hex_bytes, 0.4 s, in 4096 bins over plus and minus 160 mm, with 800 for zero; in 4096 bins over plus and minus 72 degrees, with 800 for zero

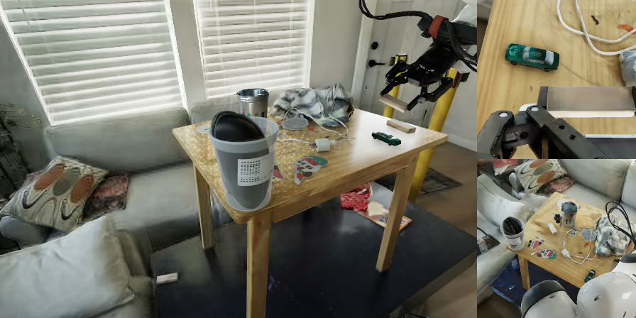R 402 205 645, -72 66 -20, -46 -25 85, 74. Camera 284, -3 48 88, 100 7 0

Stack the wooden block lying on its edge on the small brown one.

6F77A87E27D08528FD553
